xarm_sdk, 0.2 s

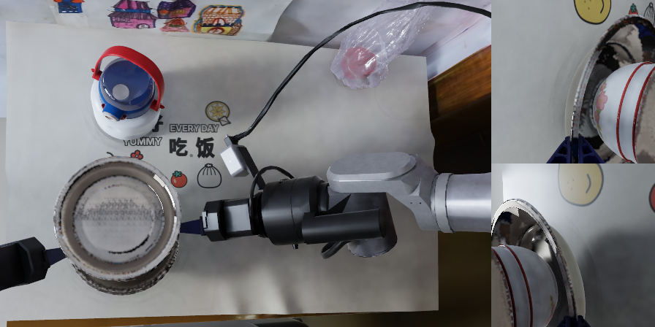R 203 113 55, 2 79 -61, 11 -61 -79, 6. L 177 265 56, 26 -70 -66, 10 -67 74, 7. Camera 158 189 866, 17 -22 -96, -5 -98 22
right.set_servo_cartesian([203.1, 113.2, 54.7, -127.9, -6.0, 3.0])
right.set_gripper_position(53)
left.set_servo_cartesian([176.7, 265.2, 56.1, 131.9, -6.0, 15.1])
left.set_gripper_position(54)

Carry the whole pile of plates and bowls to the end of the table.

right.set_servo_cartesian([201.7, 140.1, 45.6, -127.8, -6.0, 3.3])
right.set_gripper_position(0)
left.set_servo_cartesian([174.9, 291.4, 45.3, 132.0, -5.4, 15.9])
left.set_gripper_position(0)
